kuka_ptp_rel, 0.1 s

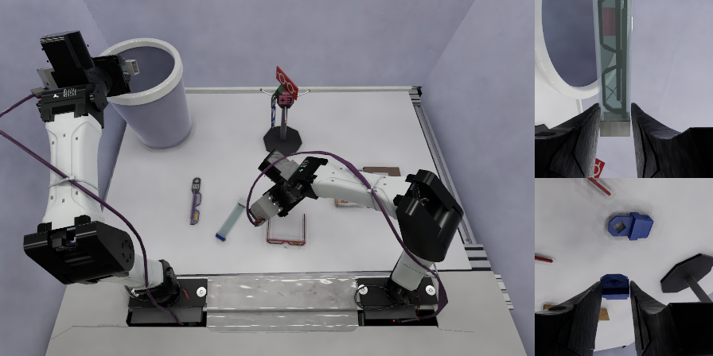R joints 53 103 73 -42 3 -79, 270 -23 77, 23 20 -95, 72 62 30, 28. L joints 12 87 96 -36 -4 -88, 449 382 384, 86 26 -44, 44 6 89, 30. Camera -112 42 851, 49 0 -87, -1 -100 0

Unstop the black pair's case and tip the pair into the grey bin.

R: PTP_REL {A1 -0.15, A2 1.16, A3 0.96, A4 -0.92, A5 0.49, A6 0.37}
R: GRIP(0.0)
L: PTP_REL {A1 -0.07, A2 1.63, A3 1.26, A4 0.06, A5 -1.23, A6 -0.24}
L: GRIP(0.0)
